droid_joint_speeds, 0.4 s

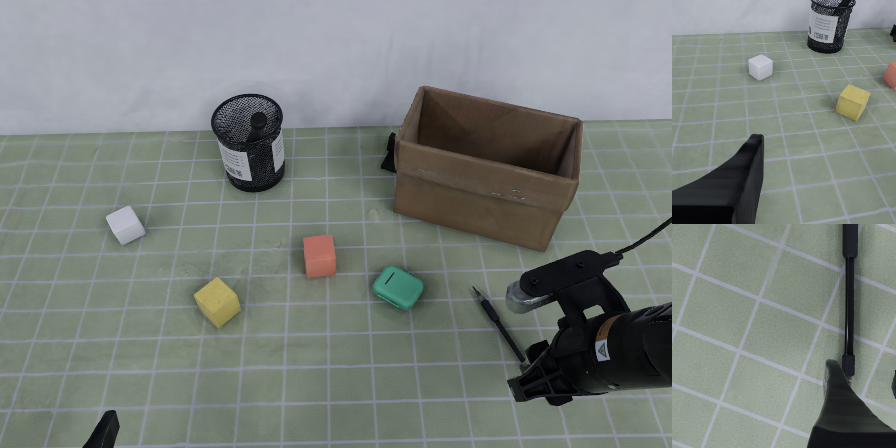R joints 28 84 -33 -3 20 9, 251 -168 42, 31 13 -94, 37 -93 -1, 32. L joints -10 1 2 0 19 -1, 175 269 135, 92 -14 -36, -15 -99 0, 100. Camera 25 33 573, 61 1 -79, -1 -100 -2

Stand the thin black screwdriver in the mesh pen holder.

[0.01, 0.18, 0.06, -0.10, -0.24, 0.10, 0.67, 0.00, 0.00, 0.00, 0.00, 0.00, 0.00, 0.00]
